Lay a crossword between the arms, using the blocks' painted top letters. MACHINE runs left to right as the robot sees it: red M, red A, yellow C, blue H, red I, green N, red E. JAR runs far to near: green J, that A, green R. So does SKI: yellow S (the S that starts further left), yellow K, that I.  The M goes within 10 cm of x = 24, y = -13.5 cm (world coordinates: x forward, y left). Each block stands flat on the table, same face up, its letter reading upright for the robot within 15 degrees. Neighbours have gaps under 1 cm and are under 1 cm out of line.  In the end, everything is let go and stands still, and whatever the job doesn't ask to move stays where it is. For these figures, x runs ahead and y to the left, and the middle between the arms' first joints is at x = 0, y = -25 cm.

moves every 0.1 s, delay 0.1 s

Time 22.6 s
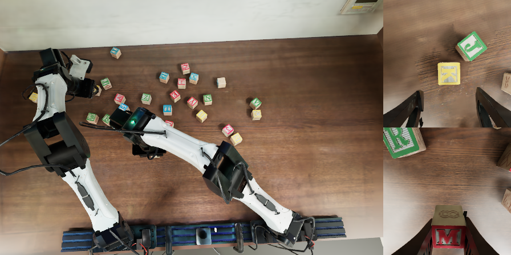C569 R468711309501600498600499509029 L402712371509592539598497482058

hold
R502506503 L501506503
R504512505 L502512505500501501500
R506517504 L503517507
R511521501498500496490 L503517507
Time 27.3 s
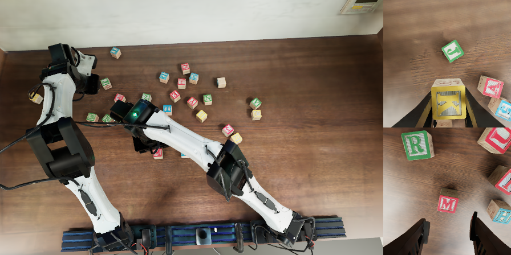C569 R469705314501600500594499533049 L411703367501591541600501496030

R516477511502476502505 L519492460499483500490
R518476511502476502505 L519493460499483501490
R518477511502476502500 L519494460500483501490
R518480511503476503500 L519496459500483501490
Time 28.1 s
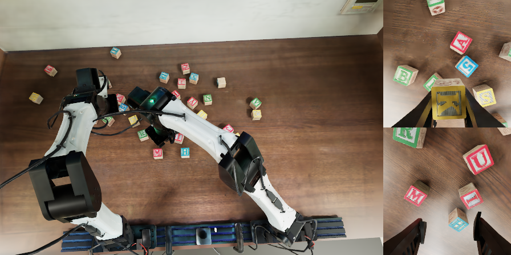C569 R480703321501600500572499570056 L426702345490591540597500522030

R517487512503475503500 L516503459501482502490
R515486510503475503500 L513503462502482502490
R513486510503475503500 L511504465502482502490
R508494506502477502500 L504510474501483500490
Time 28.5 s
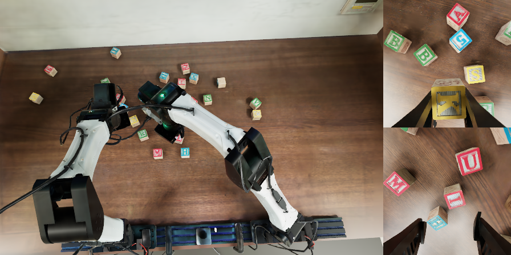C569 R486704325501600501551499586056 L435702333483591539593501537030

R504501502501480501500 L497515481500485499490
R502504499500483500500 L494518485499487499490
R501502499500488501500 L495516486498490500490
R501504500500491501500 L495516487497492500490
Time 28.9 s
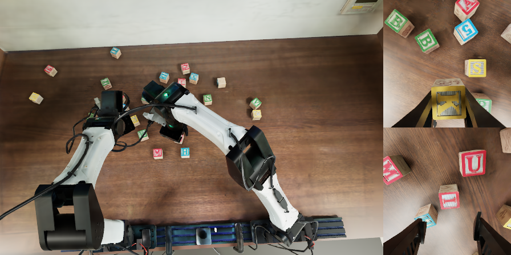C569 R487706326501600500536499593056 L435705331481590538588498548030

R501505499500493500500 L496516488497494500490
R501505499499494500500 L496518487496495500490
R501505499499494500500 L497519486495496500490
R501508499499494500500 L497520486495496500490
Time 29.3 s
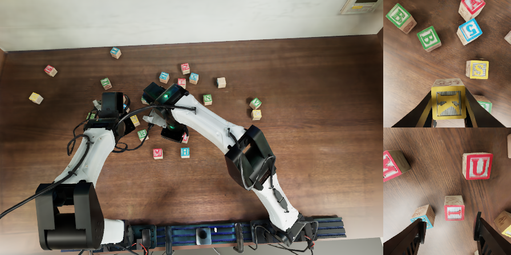C569 R487708326501600501529499596056 L435706330480590538585497552030

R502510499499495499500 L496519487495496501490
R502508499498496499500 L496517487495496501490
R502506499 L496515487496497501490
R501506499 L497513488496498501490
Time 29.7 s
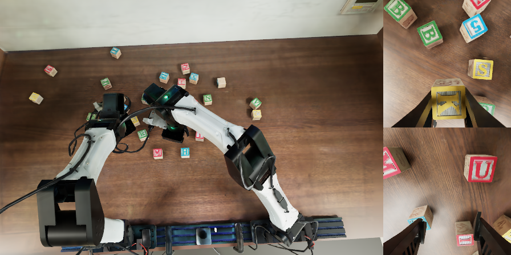C569 R487709326501600501524499597056 L435708330480591537584496555030

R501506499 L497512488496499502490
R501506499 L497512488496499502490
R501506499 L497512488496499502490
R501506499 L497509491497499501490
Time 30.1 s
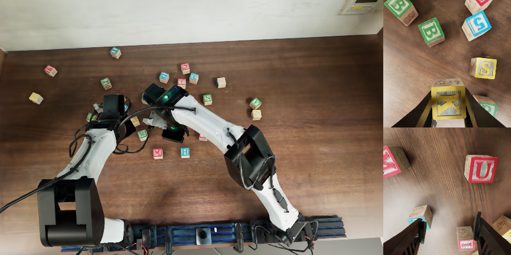C569 R487709326501600500523499597056 L435710328479591535583498556030

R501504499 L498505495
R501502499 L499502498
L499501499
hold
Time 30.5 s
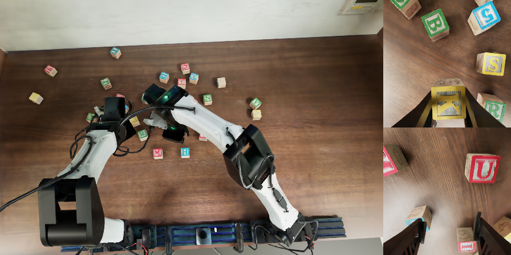C569 R487710326502600500523500597056 L434711327479592533583499556030

hold
L500507499
L501513499
L501518498
L502517498
L502514499
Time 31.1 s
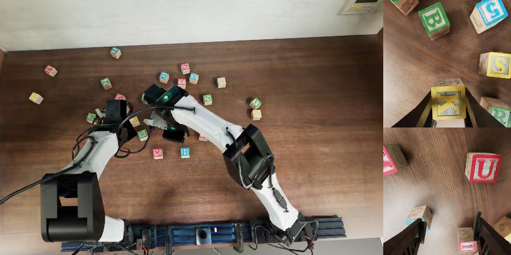C569 R487711326502600500523500597056 L434716327479592534583499556030

L502511500
L502506500
L501506500
L501506501
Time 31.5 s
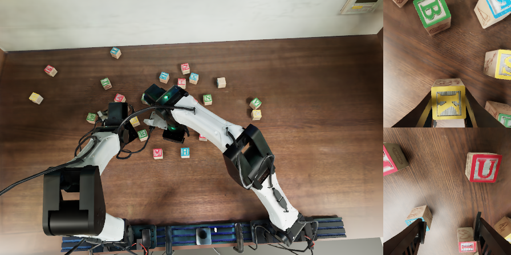C569 R487711326502600500523500597056 L434719327479592533583499556030

L501508500
L501509499
L501506500
L501503500
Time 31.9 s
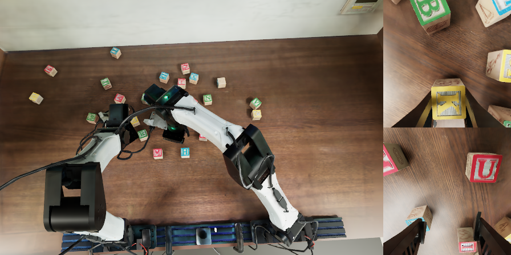C569 R487711326502600499523500597056 L434722327479592533583499557030

hold
hold
hold
R502495501 L501500500500501500520
R504490501501499501500 L501500500500501500520
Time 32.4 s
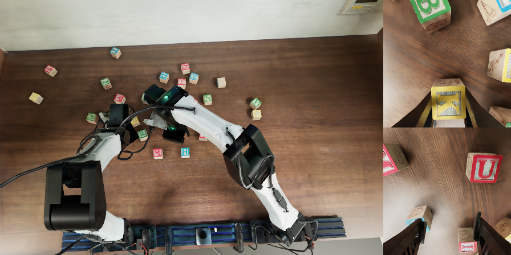C569 R487711326502600499523500597056 L434722327479592533582499557035

R506486501 L501487507502501500514
R508481501 L501475514505501501500
R508475503503498502500 L501460515505501500500
R509470503503497503500 L500445518507501500500
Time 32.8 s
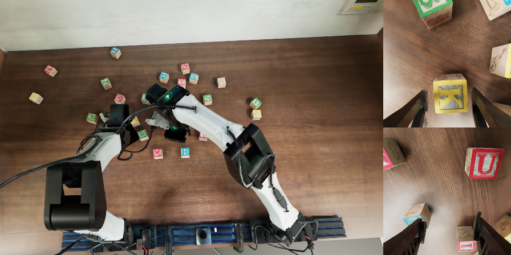C569 R489711326503600498523501597056 L435722326479593531583500556049

R510468503504497504500 L497443528508502500500
R512468503504497504500 L494449536507502500500
R513471502504497503500 L491462542504503500500
R514474502504497503500 L489475545502504499500
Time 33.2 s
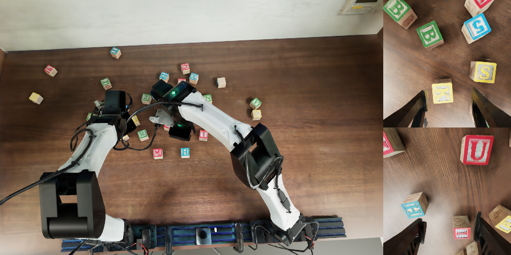C569 R493707327502600499522500598056 L435708333478592534584499555049

R515477502504497503500 L486486545500504498500
R516479503504497503500 L486489544499504498500
R515480505504497503500 L487489545499505498506
R514481505504497503500 L487490546500505498506
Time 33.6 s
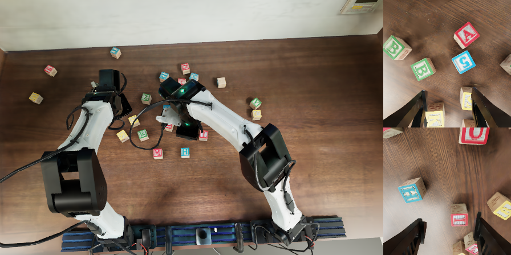C569 R499705327502600499520501598056 L430705348480593532585501552052

R514482505505496504500 L486492546500505498505
R514483505505496504500 L485494545500505497500
R515483505505496504500 L485496545500504497500
R514485505505497504500 L485497545500504497500
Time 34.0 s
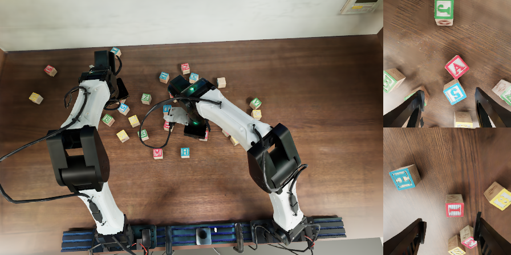C569 R504705328502600499518500598056 L427705360481594530587502550057

R513486504505497503500 L487497541500504498500
R511486503504497503500 L488497538500505498500
R507493502503497502500 L484500529503505498500
R503499501503497502500 L481503522505504499500
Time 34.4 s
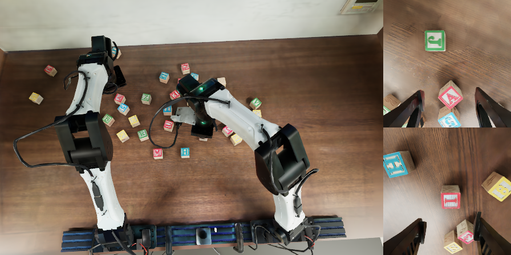C569 R509705328501600500516500599056 L424707372483595527589502546057

R500502500502497501500 L480503515505503499500
R500499500502498501500 L484501513504503499500
R499499501502498501500 L487500511504503499500
R499500501 L489499512505502499500
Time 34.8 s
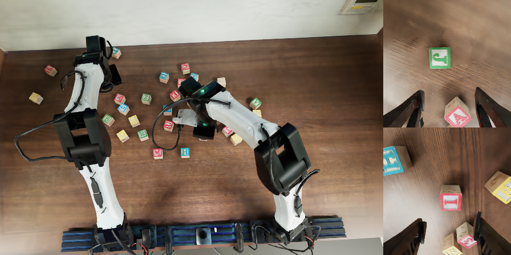C569 R510708328501600500514500599056 L419711376483594530590502545057

R499501501501499501500 L489499511504502499500
R499502501 L489502507503502499500
R500503500500499500500 L488503507502502499500
R500504500 L488503507
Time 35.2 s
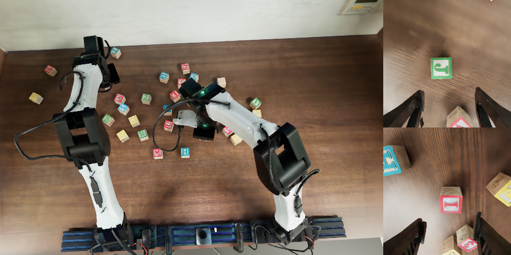C569 R510710328501600500514500599056 L417711378482592534590501544057

R500504500 L490503505502501499500
R500504500 L492500506502501499500
R500503500 L494496505502501498500
R499501501 L495497503
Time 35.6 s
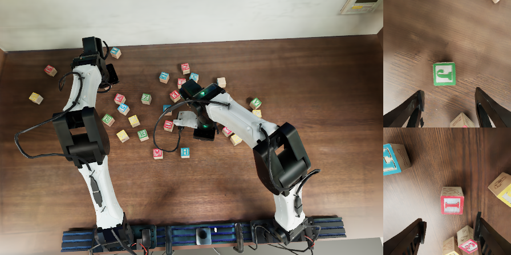C569 R510710328501600500514500599056 L415713379482592534590502543057

R499501501 L495496503
L494496503
L495496503
L497497503
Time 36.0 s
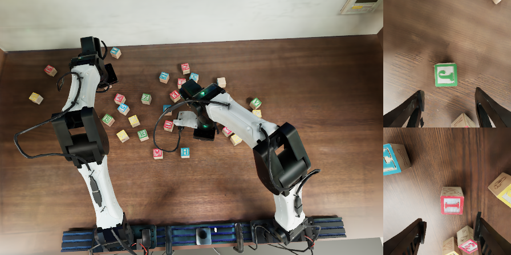C569 R510710328501600500513500599056 L414712379483592535590500543057

L500498501
hold
hold
hold
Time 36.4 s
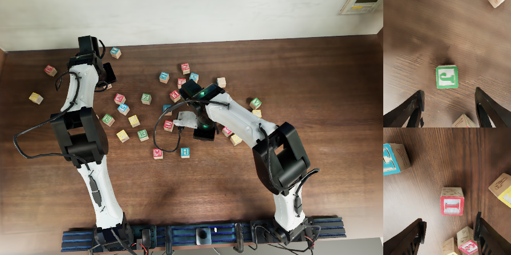C569 R510711328501600500513500599056 L414712380484592535591499542057

hold
R500506502
R500512503500499500500
R502517500
R504519497
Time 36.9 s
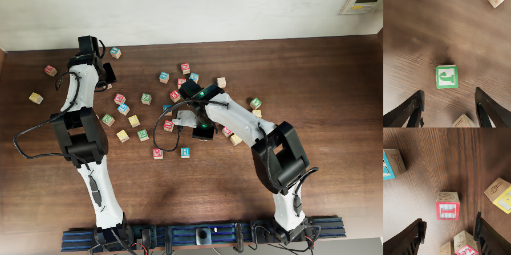C569 R509712329500600501513499599056 L414712380484592535591499542057

R505517496
R504514497
R504509497
R504508497
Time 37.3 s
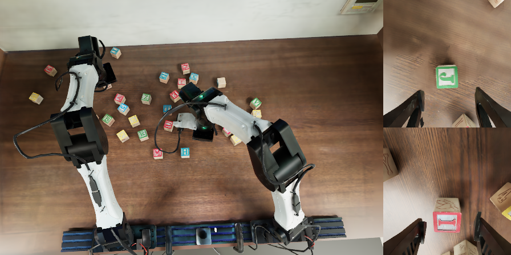C569 R509717329500600501512499599056 L414712380484592535591499542057

R503509497
R503511497
R504512497
R504509496
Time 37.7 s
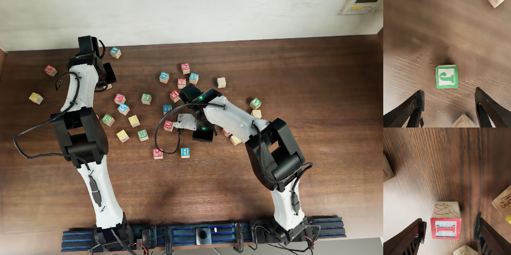C569 R509719330500600501512499599056 L414712380484592535591499542057

R504506496
R503503497
R503503497
R503503497
R503503497
R503502498
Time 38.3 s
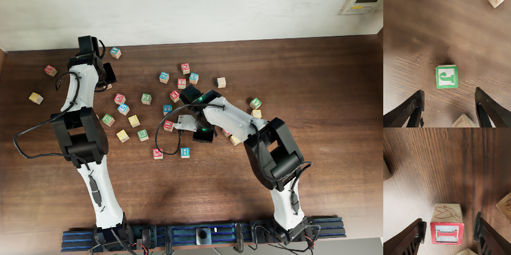C569 R509721329501600500512500599056 L414712380484592535591499542057

R502501499
hold
hold
hold
R500500499500500500460
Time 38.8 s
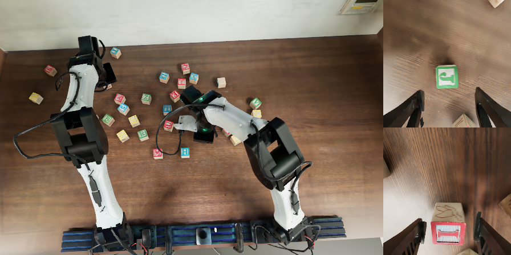C569 R510721329501600500512500599056 L414712380484592535591499542057

R500500500500500500460
R500500500500500500479
R500500500500500500485
R500500500500500500485
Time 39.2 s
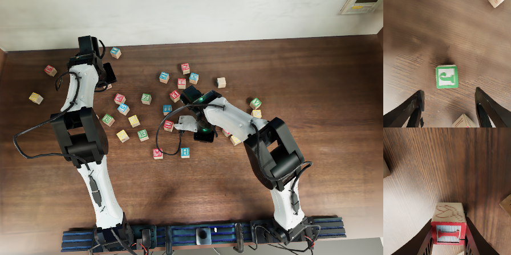C569 R510721329501600500512500599029 L414712380484592535591499542057

R500500500500500500485
R496486505502500502490
R493473510504500503490
R492459511505500503490
R491446512506500504490
R490444505506497505490
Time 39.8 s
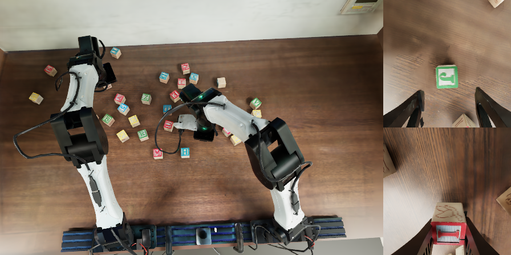C569 R510718329502600498512502599029 L414712380484592535591499542057

R488443498507495505490
R485449487507493506490
R483457478507492506490
R482469471506490505490
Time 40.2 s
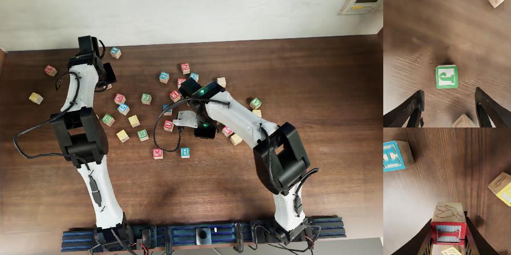C569 R508706326501600501509499600029 L414712380484592535591499542057

R486480467504490504490
R490494474502491502490
R490499484502493502490
R491501489502494501490
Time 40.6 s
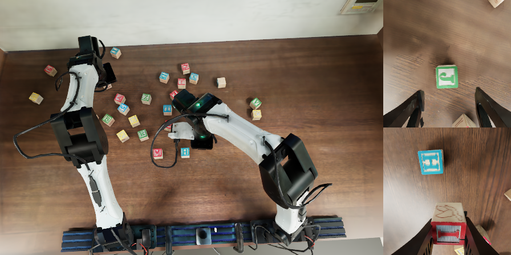C569 R506706317501600500500500600029 L414712380484592535591499542057

R492498492502495501490
R492499493501495501490
R492499494501495501490
R493501494501496501490
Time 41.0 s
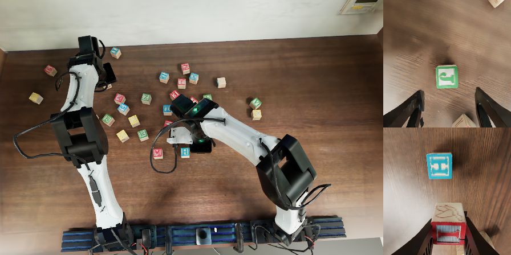C569 R505708315501600500497500600029 L414712380484592535591499542057

R493504493501496500490
R493505493500496500490
R493505493500496500490
R495504494500497500490
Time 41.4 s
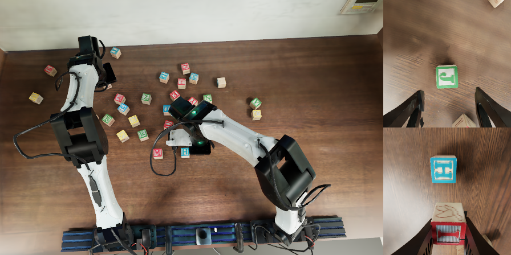C569 R504710314501600500495500600029 L414712380484592535591499542057

R495502495
R495500496
R495500497
R495499497
R495499497
R496499497
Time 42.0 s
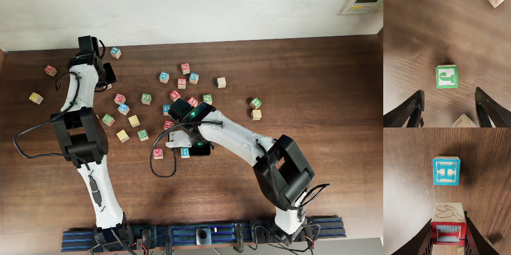C569 R504711314501600499494501600029 L414712380484592535591499542057

R497499498
hold
hold
hold
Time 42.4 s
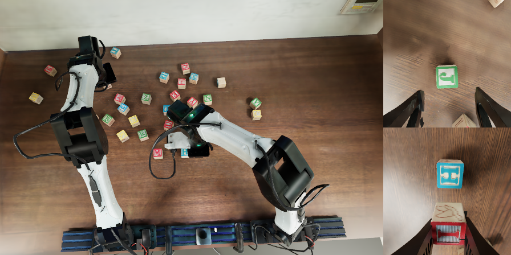C569 R503711313501600500492500600029 L414712380484592535591499542057

hold
R499501501 L499504502
R498503501 L498507502501499500500
R498504500 L498510503
R499505499 L497511502
R500506499 L497512503500498500500
R500506499 L497515503
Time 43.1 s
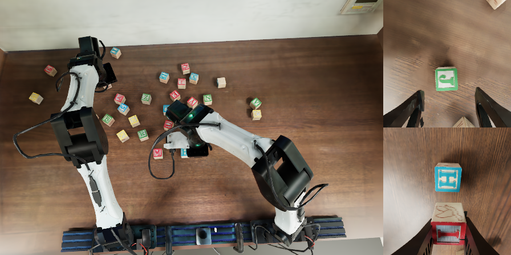C569 R502711313500600501492499600029 L414712380484592537591499542057

R501507499 L497517503
R501505498 L497518501
R501504498 L497518500
R501503498 L497516500
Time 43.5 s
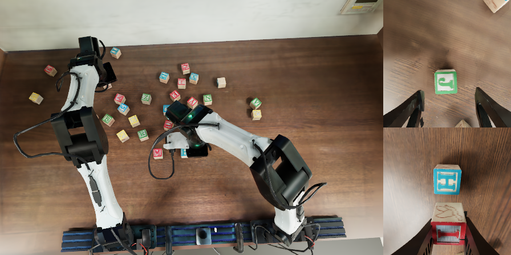C569 R502712314500600500492500600029 L414713381484591537590498543057

R501503499 L497514500
R502503499 L498514500
R502502499 L498512500
L498507500
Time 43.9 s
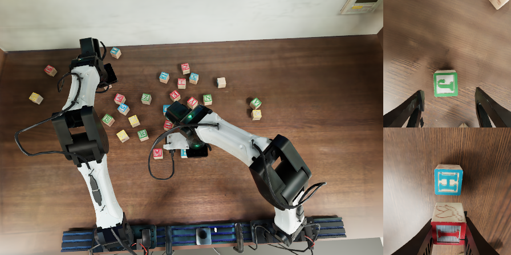C569 R502713313501600500492500600029 L414715381484592537590498543057

L498502501
L498498501
L499497501
L499498501
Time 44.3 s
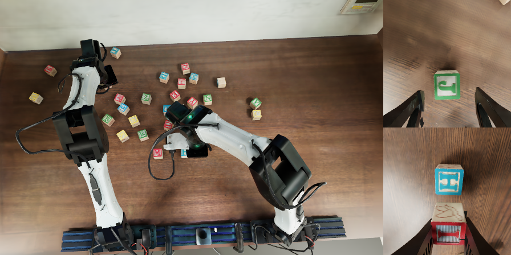C569 R502713313501600500492500600030 L413717381484592536590499544057

L500498501
L500498501
L499498501
L500498501
L500498501
L499498501
R500505500 L499501502
R499510499 L499505502
R498513499 L498508504
R498513499 L498511504
R498510499 L498511503
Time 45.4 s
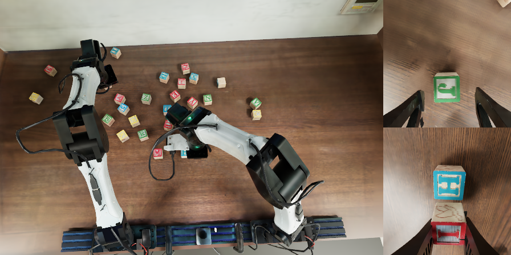C569 R502716313501600500492500600030 L413718382484592536590498544057

R498507499 L497507504
R497507500 L497502506
R496507500 L497502507
R496508500 L497504507
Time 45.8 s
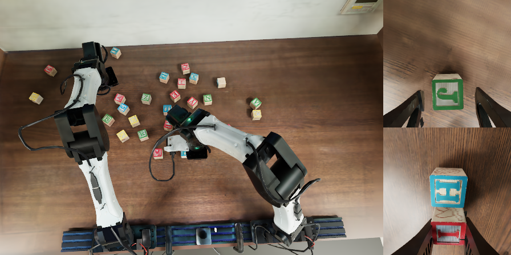C569 R502719313501600500492500600030 L413721382484592535590499544057

R497506499 L497504505
R497503499 L498503504
R497501499 L498500504
R497500499 L498498504
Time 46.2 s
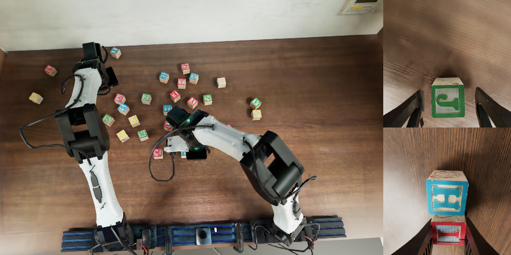C569 R502721313501600499492501600030 L412723382484592535590499544057

R497500499 L498498504
R497500499 L499499503
R498500499 L499500502
hold
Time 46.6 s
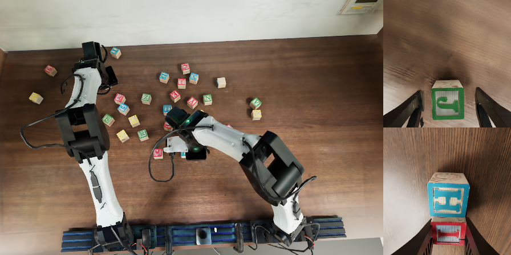C569 R501721313501600500492500600030 L412722383484592536590498544057

hold
hold
hold
hold
R500499500500499500521 L500499500500500500460
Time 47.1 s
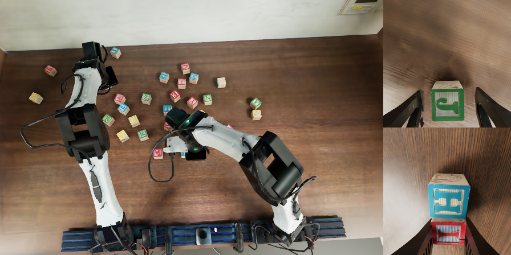C569 R501721313501600500492500600030 L412722383484592536590498544057

R500499500500499500521 L500499500500500500460
R500499500500499500514 L500500500500500500479
L500500500499500500485
L500500500499500500485
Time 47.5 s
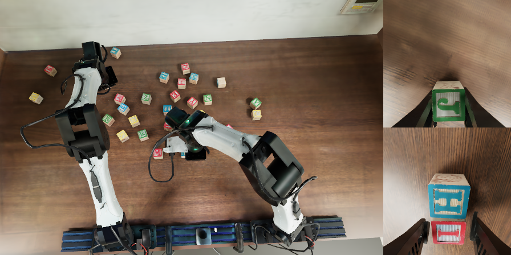C569 R501721313501600500492500600049 L412722384484592536590498544030

L500500499499500500485
R496487504502500501500 L499483503502500501490
R492474508503500503500 L499466508504501501490
R491459509504500504500 L498452509505501501490
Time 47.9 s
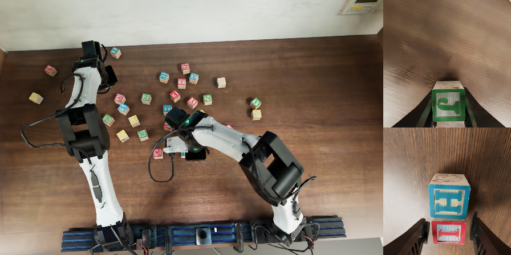C569 R502720312502600499492501600049 L412720384484592536590499544030

R490447511505500505500 L499445508505500501490
R489450515506503506500 L505456493504498501490
R487454521508507508500 L510466482504495500490
R489463525508511508500 L516474468502493500490
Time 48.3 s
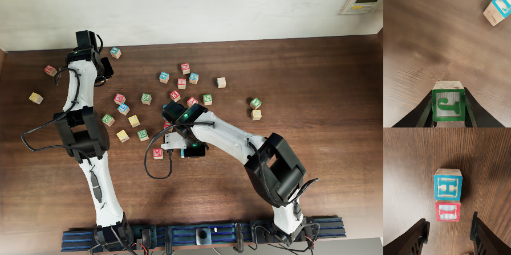C569 R500712314502600499492501600049 L412711384483591537590499545030

R493468527507514507500 L520474464502491500490
R493472530507515507500 L522474463503490500490
R495477534506516507500 L525476462503490500490
R497483534505517506500 L525479461503490500490
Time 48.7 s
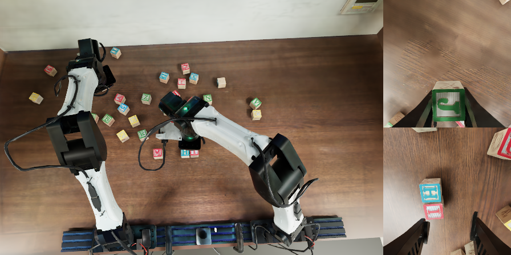C569 R496705320495600505501495600049 L415708372480592534586499552030

R498489533504517505500 L523481461503490500490
R498493532503517504496 L522483460503489500490
R497493532503517505500 L522484460503489500490
R497493534503517505500 L522486460503489500490
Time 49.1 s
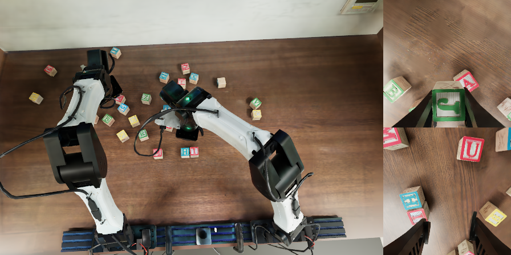C569 R494703329492599510517492598046 L423706358477592531580499560030

R497493534503517506500 L521487460503489500490
R497494534503516506500 L521488459503489500490
R496494534503516507500 L520489459503489501490
R495494535504516507500 L520491459503489501490
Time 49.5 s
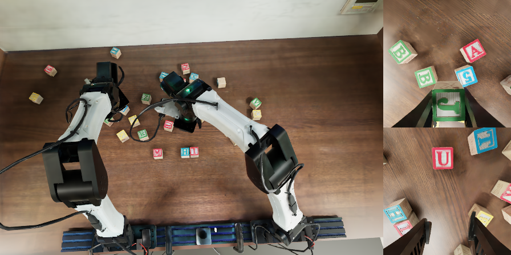C569 R493703337490599513531491595046 L429704345475593528574500567030

R495494535504517508500 L520493458503489501490
R496495535503517508495 L519494457503488501490
R496495535503517508495 L519495456503488501490
R496496535503517508500 L518496455502488501490
